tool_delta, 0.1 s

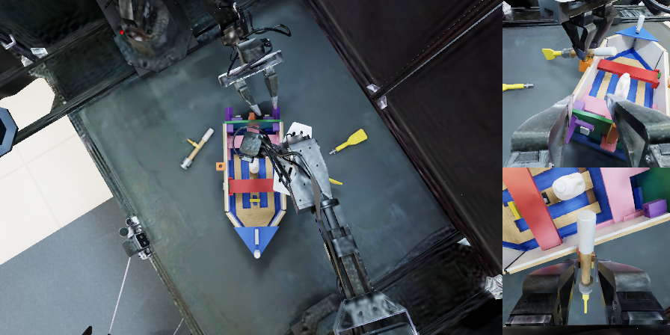R 88 749 81, 0 100 2, 31 -2 95, 16. L 33 719 210, 38 28 -88, -91 -4 -41, 32. Camera 863, 0 100 9, 100 0 0

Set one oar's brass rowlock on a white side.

R500500500500500500484 L499504500502498496501
